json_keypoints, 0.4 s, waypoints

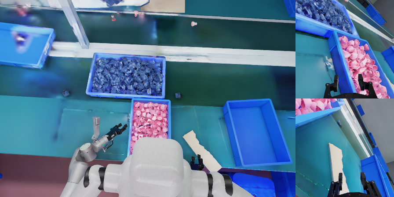R 146 -253 86, 98 -3 -21, 17 -50 85, 41. L 308 198 105, 71 -59 -38, -25 -72 65, 47. Camera -14 45 1276, 40 1 -91, 6 -100 2
{"right": {"points": [28.9, -249.8, 111.2, 141.0, -238.1, 60.1, 151.2, -268.7, 111.6]}, "left": {"points": [222.4, 268.3, 150.1, 299.8, 173.7, 126.4, 316.5, 221.7, 83.3]}}

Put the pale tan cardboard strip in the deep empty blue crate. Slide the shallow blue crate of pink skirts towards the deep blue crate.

{"right": {"points": [-39.7, -266.1, 93.6, 75.8, -271.6, 49.5, 80.0, -295.3, 105.2]}, "left": {"points": [218.7, 281.6, 151.1, 286.3, 180.3, 125.5, 299.3, 222.9, 76.5]}}
